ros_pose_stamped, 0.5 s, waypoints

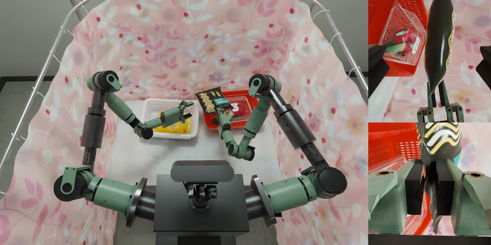R 500 -133 236, 89 7 -45, 46 -7 89, 9. L 524 17 234, 55 -78 -29, 33 -11 94, 73. Camera -183 29 1303, 50 2 -87, 0 -100 -3
right_pose: {position: {x: 0.5003, y: -0.1329, z: 0.2358}, orientation: {x: 0.609, y: 0.596, z: 0.403, w: 0.333}}
right_gripper: {position: 0.0093}
left_pose: {position: {x: 0.5245, y: 0.0168, z: 0.2339}, orientation: {x: 0.736, y: 0.319, z: 0.120, w: 0.585}}
left_gripper: {position: 0.0732}

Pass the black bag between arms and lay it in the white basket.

right_pose: {position: {x: 0.5107, y: -0.1194, z: 0.2299}, orientation: {x: 0.586, y: 0.625, z: 0.423, w: 0.296}}
right_gripper: {position: 0.0024}
left_pose: {position: {x: 0.5245, y: 0.0167, z: 0.2340}, orientation: {x: 0.736, y: 0.319, z: 0.120, w: 0.585}}
left_gripper: {position: 0.0754}
